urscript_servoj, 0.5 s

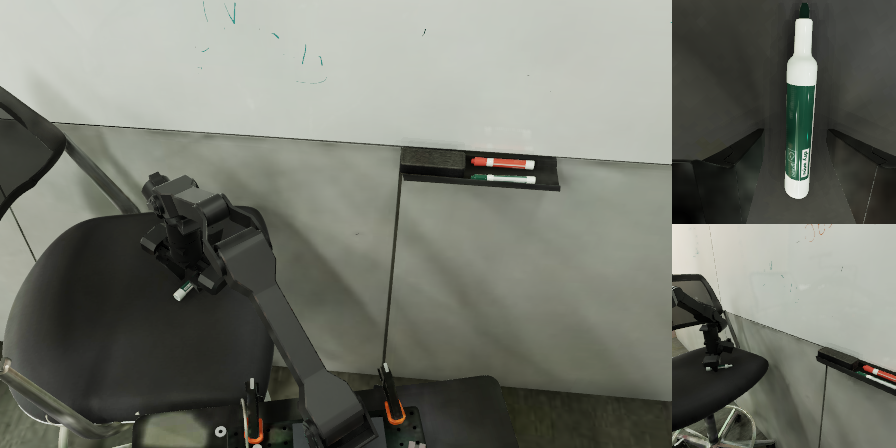R joints 30 153 119 -54 -2 70, 430 255 -93, 1 4 -100, -64 -76 -4, 42. Camera -471 53 1068, 66 -6 -75, -8 -100 1
servoj([0.5225, 2.6673, 2.0755, -0.9438, -0.0335, 1.2219])
rq_move(130)

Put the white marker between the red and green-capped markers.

servoj([0.5236, 2.6648, 2.0698, -0.9388, -0.0306, 1.2279])
rq_move(255)
